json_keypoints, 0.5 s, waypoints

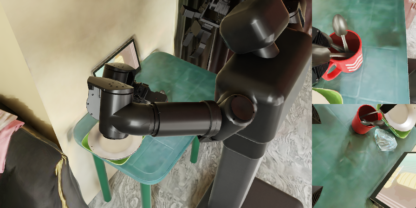R 360 -186 206, 24 46 -86, 74 -66 -14, 94. L 369 84 126, 0 -48 -88, -10 87 -48, 23. Camera -160 805 1138, 37 -55 -75, -83 -56 0
{"right": {"points": [330.4, -240.7, 308.4, 317.4, -148.4, 213.7, 402.0, -223.7, 197.7]}, "left": {"points": [368.4, 141.5, 231.3, 366.8, 102.9, 115.7, 370.9, 65.5, 136.1]}}

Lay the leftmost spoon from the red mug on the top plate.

{"right": {"points": [330.3, -240.6, 308.3, 317.6, -148.5, 213.4, 401.9, -223.8, 197.7]}, "left": {"points": [392.3, 170.9, 325.2, 392.9, 122.2, 215.0, 394.8, 104.7, 224.6]}}
